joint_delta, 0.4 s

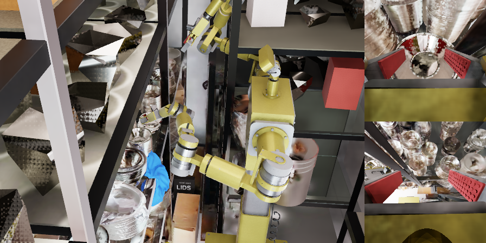R joints 7 68 -118 112 78 -143 -110, 418 -420 398, 56 1 -83, 0 -100 -1, 83. L joints -8 108 16 -62 -75 33 -44, 561 -217 86, 44 -64 -63, -81 -59 3, 76. Camera 164 1489 1263, 11 -82 -56, -99 -14 0

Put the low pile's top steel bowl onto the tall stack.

L476460482437515520475507
